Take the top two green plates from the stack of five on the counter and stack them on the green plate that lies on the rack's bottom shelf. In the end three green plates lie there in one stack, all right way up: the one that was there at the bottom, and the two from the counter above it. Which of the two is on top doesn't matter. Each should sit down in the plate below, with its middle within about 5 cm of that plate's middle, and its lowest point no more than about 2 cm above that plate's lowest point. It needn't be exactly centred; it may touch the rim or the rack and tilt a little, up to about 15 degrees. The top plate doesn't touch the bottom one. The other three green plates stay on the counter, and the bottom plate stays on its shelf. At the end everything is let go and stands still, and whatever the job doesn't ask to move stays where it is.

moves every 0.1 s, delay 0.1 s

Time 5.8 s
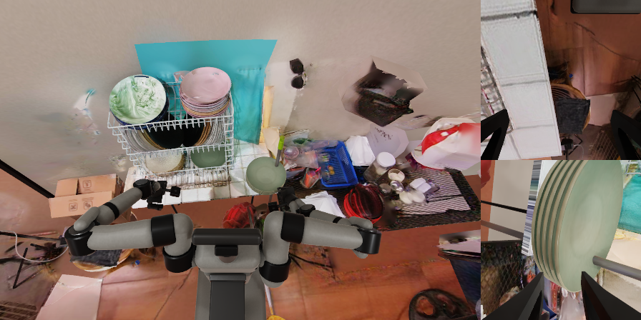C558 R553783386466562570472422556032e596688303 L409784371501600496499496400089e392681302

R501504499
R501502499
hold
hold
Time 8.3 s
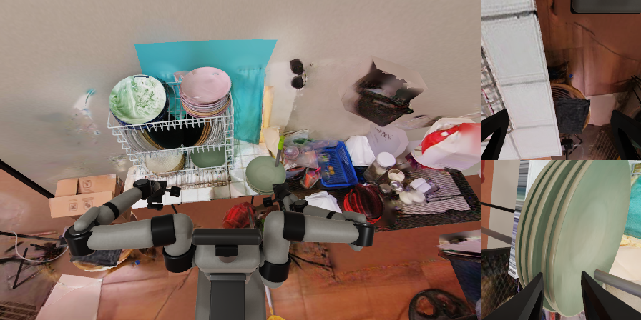C558 R548787393467563570472423557032e596695310 L409784371501600496499496400089e392681302

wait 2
R499501503
R497502506
R497504507
R497505505
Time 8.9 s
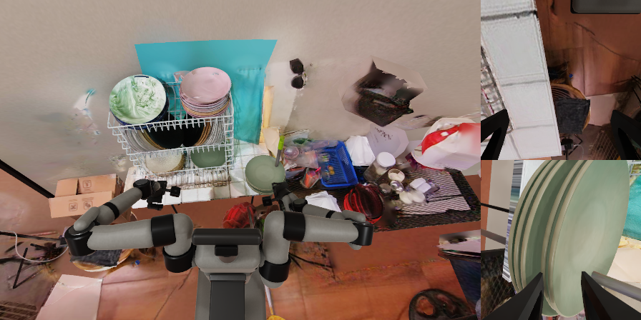C558 R547787395466563570472422556032e596696311 L409784371501600496499496400089e392681302

R499504503
R500502500
R502499498505501503492
R503496497512501506492
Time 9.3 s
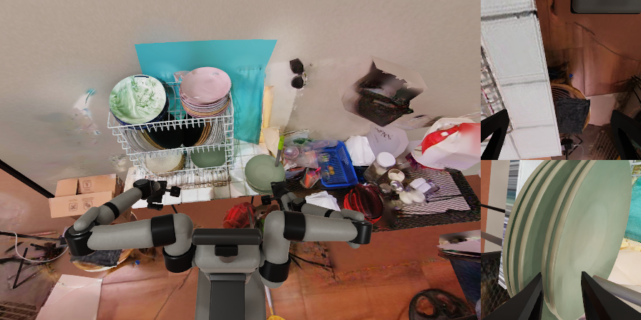C558 R546788396466562571473421556030e596697312 L409784371501600496499496400089e392681302

R504498494515500507485
R504500493515500507490
R503502495509500504481
R499504491503499502487e506511491
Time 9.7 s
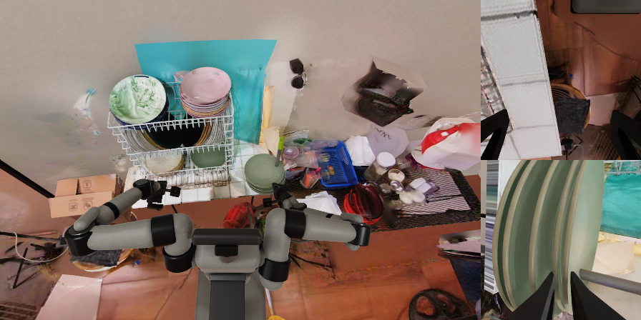C558 R547786397462544581480410539009e597702311 L409784371501600496499496400089e392681302

R501509487498500501495
R501503494498500500495
R501501497499500500495
R500491496
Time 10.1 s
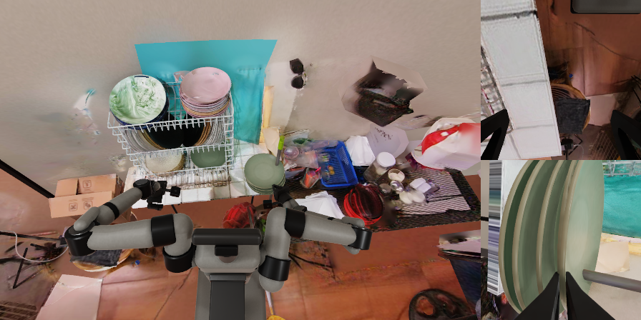C558 R547787395461542582482409538005e599704309 L409784371501600496499496400089e392681302

R501481495498500499495
R502470495498500499495
R502463495498499499495
R503464494498499498495
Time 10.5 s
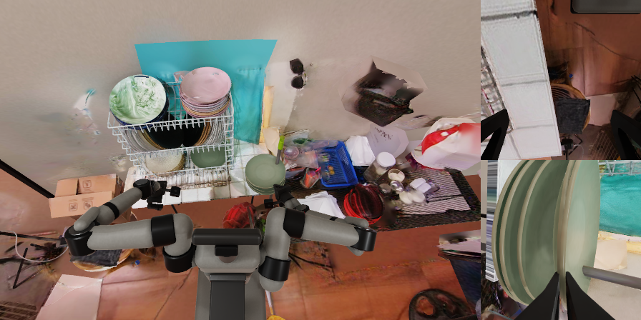C558 R548781393462546580480411542005e598697306 L409784371501600496499496400089e392681302

R503467493498500498495
R501479497
R499489500
R499496500
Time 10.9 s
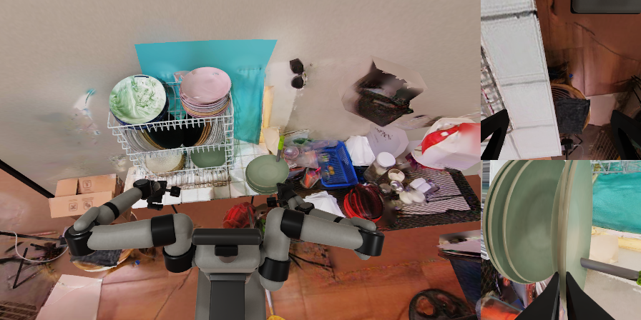C558 R550772390464551578478414545005e597687302 L409784371501600496499496400089e392681302

R498496501
R497496501
R497496501
R498497501
R498498500
R499498500
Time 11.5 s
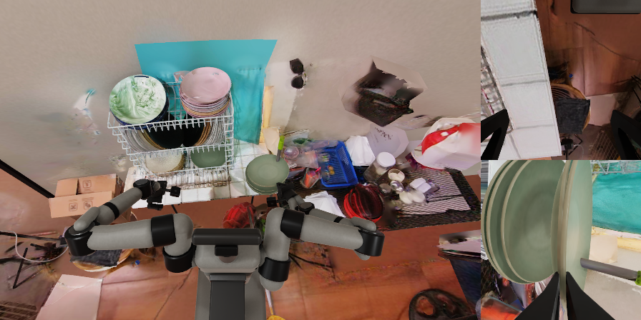C558 R550772390464550578478414545005e597687301 L409784371501600496499496400089e392681302

hold
hold
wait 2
R491500494500498500496
R483500488500496500496
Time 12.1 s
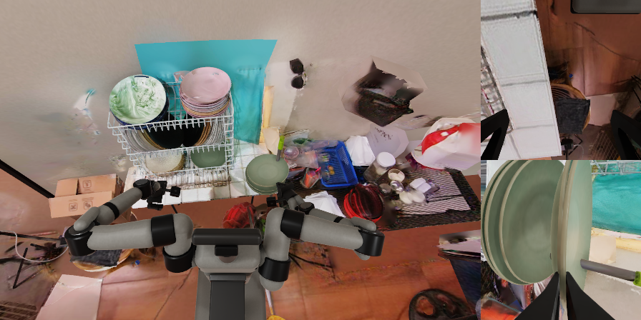C558 R549771390463550578478413545005e597687301 L409784371501600496499496400089e392681302

R474499483500494500496
R473502481500494499496
R471502482499494499496
R470503483499494499496
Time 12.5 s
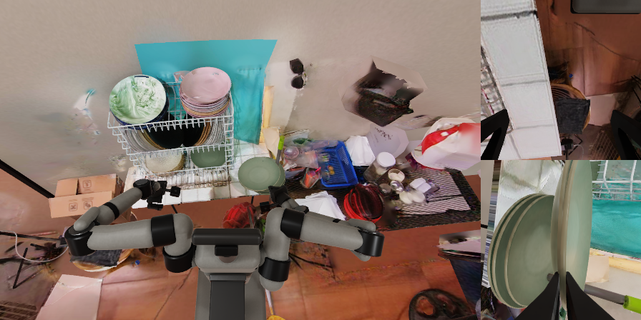C558 R538770384456549575476413542005e597687301 L409784371501600496499496400089e392681302

R468502485499494499496
R467503486499494499496
R463501488500494500496
R463500491500494500496
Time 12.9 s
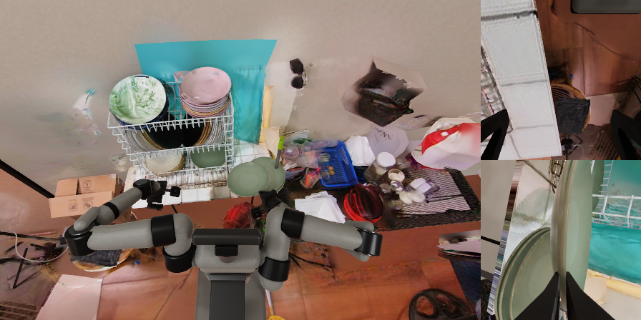C558 R526771378451550571471414541005e597690302 L409784371501600496499496400089e392681302

R462498496501494500496e496513517
R462497498501495500496e495514522
R462496503502495499496
R464496507503497499496
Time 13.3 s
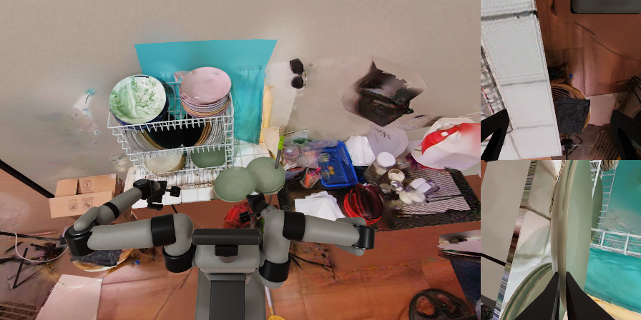C558 R512772375446551567469414540005e596697308 L409784371501600496499496400089e392681302

R461500503501496501496
R460500502501496502496
R461502504501497502496e485524534
R464502508502498501496e482522536
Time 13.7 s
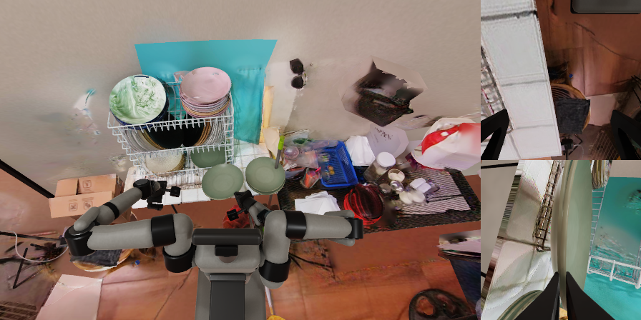C558 R497770377442548566469412537005e594707318 L409784371501600496499496400089e392681302

R464501512503498501496
R463498514504498502496
R464499517504499502496
R467501519503501502496
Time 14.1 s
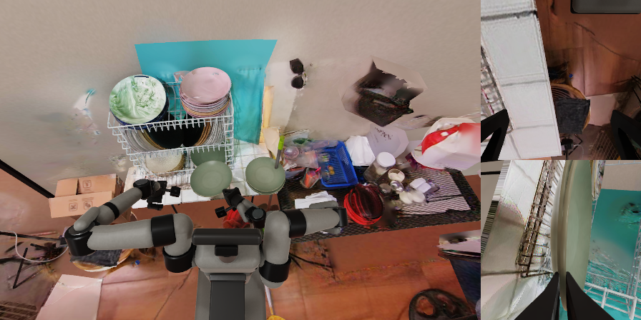C558 R483770381440545566470411533005e586716330 L409784371501600496499496400089e392681302

R470502523503503502496
R472503526504505502496e471523524
R475504529503506502496e470522522
R477502532503507502496
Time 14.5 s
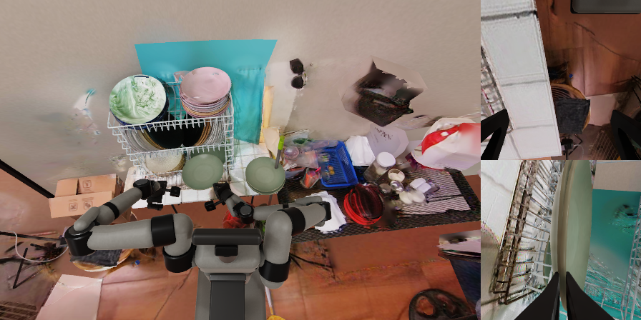C558 R472772390442541571474409531005e577726339 L409784371501600496499496400089e392681302

R485502536503508502496
R489506534501508502496
R496510535500509500496
R501511535500510500496
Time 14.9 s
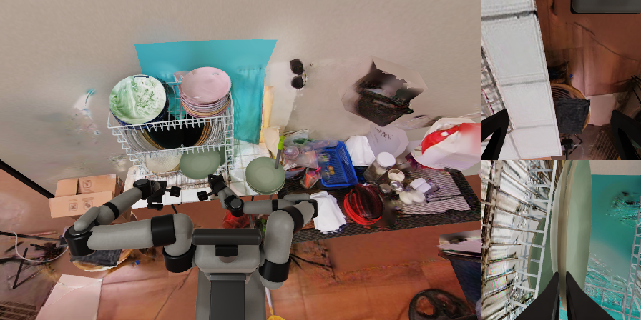C558 R467773403448537577479407531005e568733344 L409784371501600496499496400089e392681302

R501507522500506500496
R501508517500505500496
R501508517500504500496
R503509520500505500496
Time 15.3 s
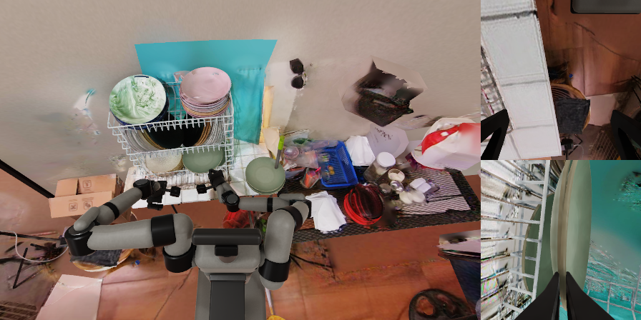C558 R467776412455537581482407532005e564736346 L409784371501600496499496400089e392681302

R504508517500504500496
R500504508
R500502507
R501502508501502500496
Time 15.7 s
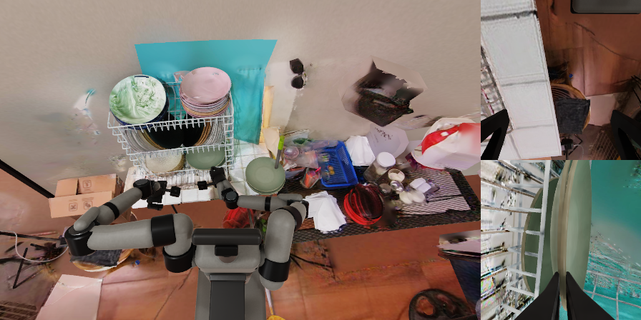C558 R469779417458538583483407534005e561739346 L409784371501600496499496400089e392681302

R502503509
R502504507
R503502508
R502502508
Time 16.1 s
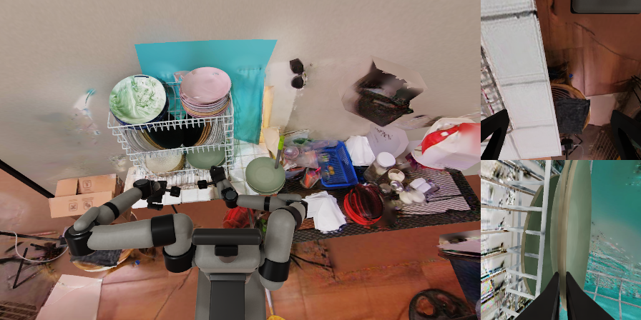C558 R469781419460538583483407534005e561739346 L409784371501600496499496400089e392681302

R502502507500502500496
R501503506
R501501505
R501501504
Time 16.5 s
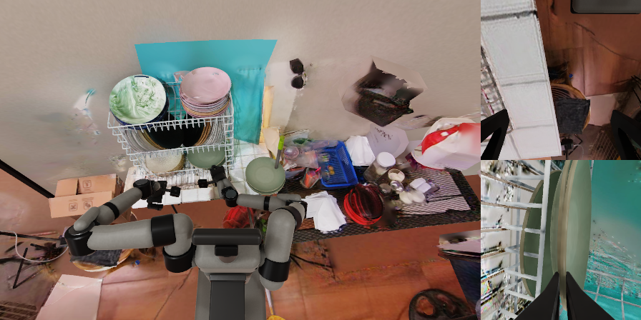C558 R470782420460538584484407534005e560740346 L409784371501600496499496400089e392681302

R501501503
R501501503
R501500503
R501500503
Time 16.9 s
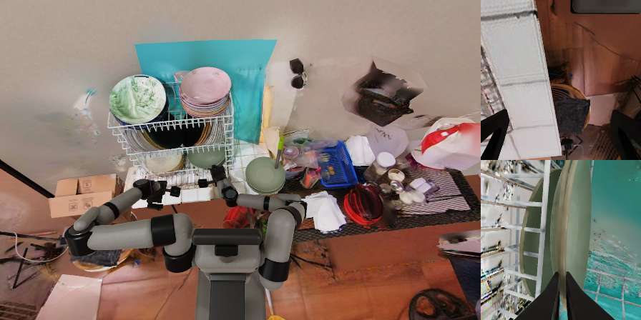C558 R470782421461538584484407534005e560740346 L409784371501600496499496400089e392681302

R501500502
hold
hold
hold
hold
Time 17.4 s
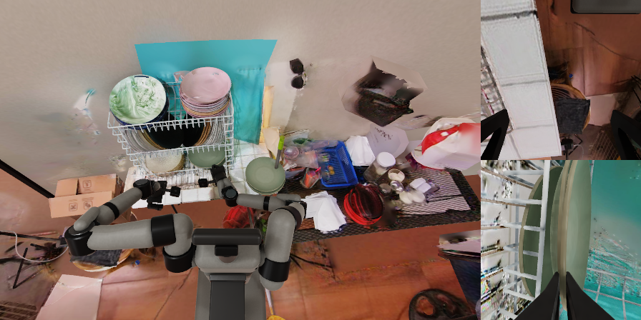C558 R470782421461538584484407534005e560740346 L409784371501600496499496400089e392681302

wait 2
R502503501
R503506502
R503506502
R503505502
R502504501
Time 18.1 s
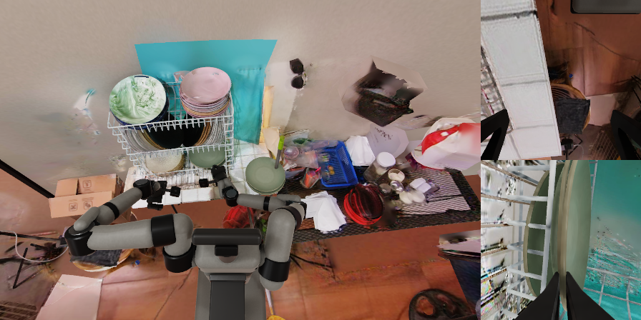C558 R471784422461538584484408535005e560741346 L409784371501600496499496400089e392681302

R502505500
R501505499
R501506500
R501505500
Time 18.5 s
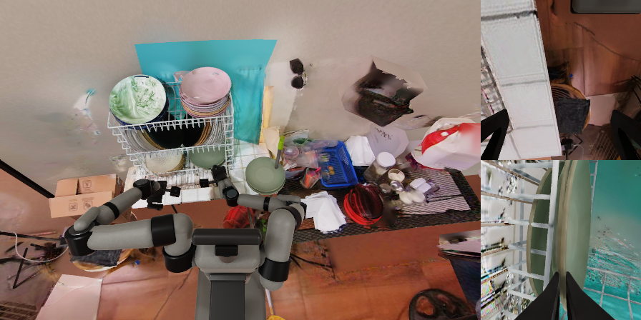C558 R471785422461537584484407534005e560742345 L409784371501600496499496400089e392681302

R501504499
R501503498
R500503498
R501503499
R501503499
R500502499
R501502499
R501502499
R500502499
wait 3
R501501500500500500526
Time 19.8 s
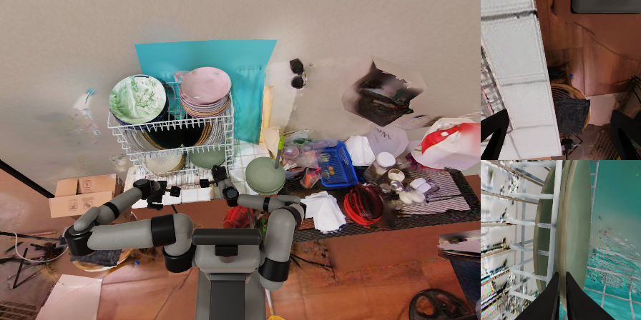C558 R471785423461537584484407534005e560742345 L409784371501600496499496400089e392681302

R500500500500500500526
R500500500500500500520
R500502499
R501503499
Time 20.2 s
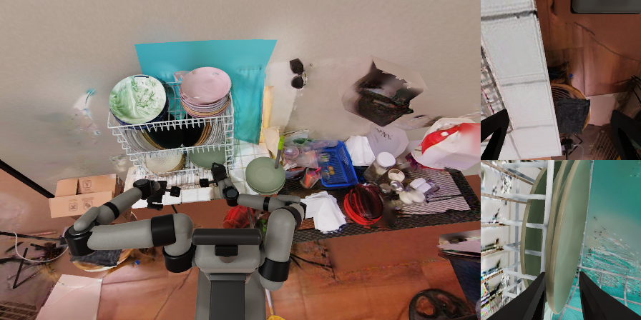C558 R471784423460535585484406531028e560742345 L409784371501600496499496400089e392681302

R501503499
R500502499
R503502493
R506501486
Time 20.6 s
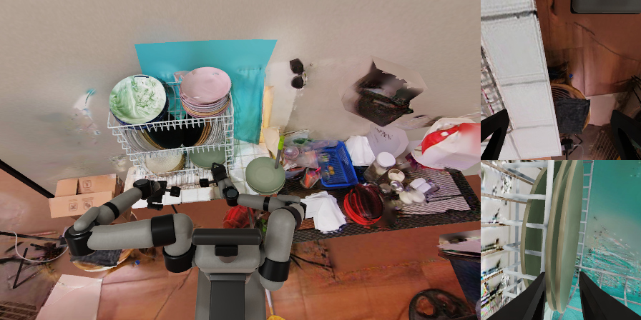C558 R471784423461535585484406532028e561741345 L409784371501600496499496400089e392681302

R509497478500500500511
R510493477501500500510
R508493486501500500506
R506486489501500501516
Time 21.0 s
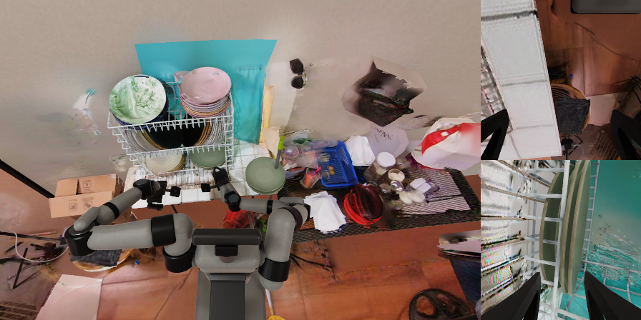C558 R474784415461538584484407534037e564740343 L409784371501600496499496400089e392681302

R507477488502500501516
R504475489502500500518
R504478496502500500510
R502486500501500500506
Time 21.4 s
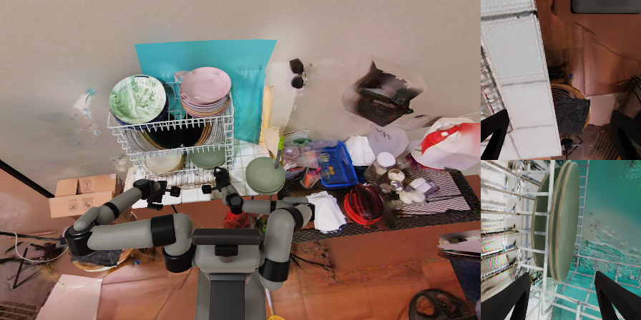C558 R475778411460537584485407533058e567737342 L409784371501600496499496400089e392681302

R501493500
R501497500
R501497499
R500497499
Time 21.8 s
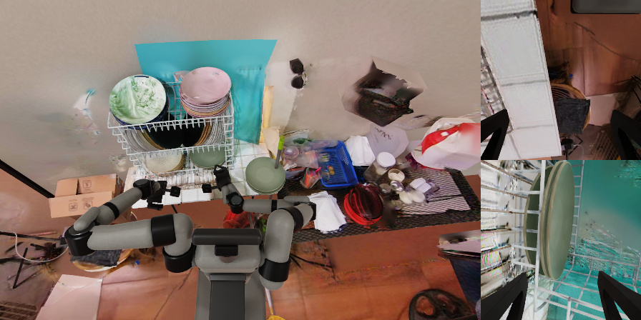C558 R476775411460536584485407533061e568736343 L409784371501600496499496400089e392681302

R500498500
hold
hold
hold
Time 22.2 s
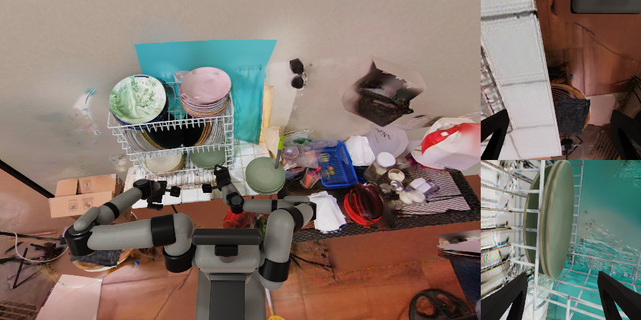C558 R476775411461536584485407533061e568736343 L409784371501600496499496400089e392681302

hold
hold
hold
hold
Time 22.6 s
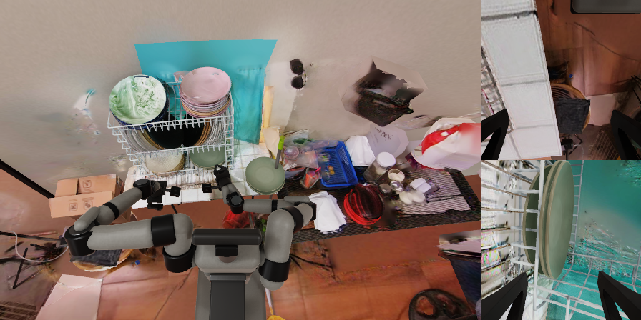C558 R476775411461536584485407533061e568736343 L409784371501600496499496400089e392681302

hold
hold
hold
hold
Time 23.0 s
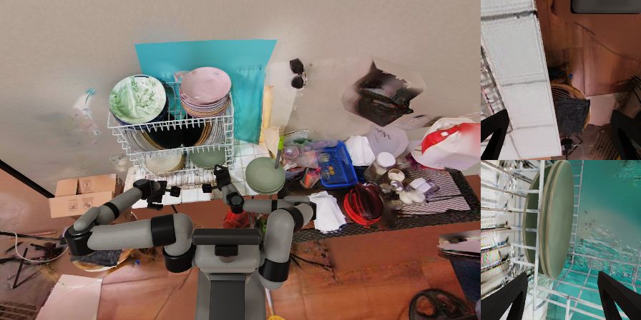C558 R476775411461536584485407533061e568736343 L409784371501600496499496400089e392681302

done
